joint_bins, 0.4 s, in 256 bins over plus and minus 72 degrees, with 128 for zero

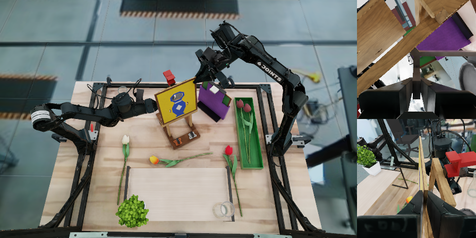R joints -41 107 113 -60 -64 -38, 166 -50 359, -49 80 -35, 87 45 -20, 4. L joints 27 85 28 50 6 -60, 159 79 200, 33 -94 -7, 43 22 -88, 10. Camera -311 7 1040, 42 1 -91, 1 -100 0

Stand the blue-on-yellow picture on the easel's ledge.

126 134 130 128 127 125 0 128 128 128 128 128 128 0
